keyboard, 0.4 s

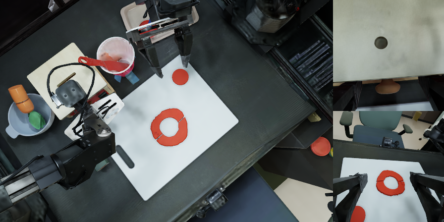R 16 514 169, 31 41 -86, -85 -29 -44, 62. L -205 634 102, -39 77 51, 78 -1 62, 54. Camera 693, 0 99 13, 100 0 0

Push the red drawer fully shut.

L> d2 r2 s1
